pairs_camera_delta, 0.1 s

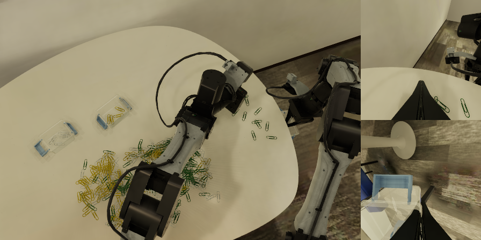R 313 8 1257, -46 52 72, 83 -6 56, 2. L 163 -106 1166, 61 -46 64, 74 62 -26, 0. Camera 1100, 0 -37 -93

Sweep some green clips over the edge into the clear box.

R: grip=-2 | L: position x=-2 y=-21 z=+31 rotation rx=-2.4 ry=+1.6 rz=+5.1
